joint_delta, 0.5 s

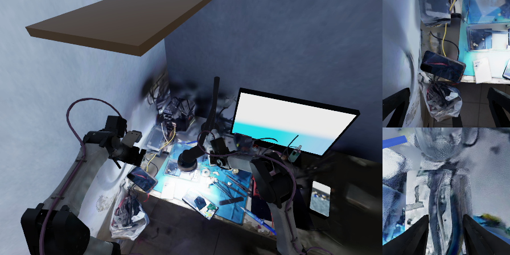R joints 27 128 81 -6 16 20, 501 -109 32, 64 2 -77, 3 -100 0, 39. L joints -4 86 83 -63 5 11, 343 275 240, 39 -11 -91, -26 -96 0, 90. Camera -95 20 879, 69 2 -72, 2 -100 -1

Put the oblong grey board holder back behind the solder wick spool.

R500510506496497502513
